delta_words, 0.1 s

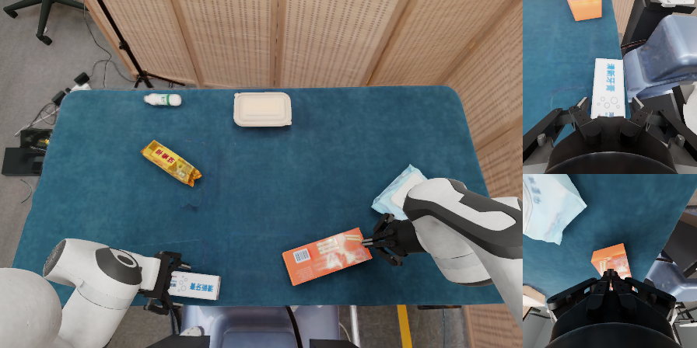R 265 754 106, -50 87 0, 0 0 -100, 1. L -221 815 3, 50 85 -14, -9 -11 -99, 85. Camera 848, -2 93 37, 100 2 0

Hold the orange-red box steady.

R right 0 close 1 L left 2 down 9 away 4 cw 1 tipleft 1 close 40
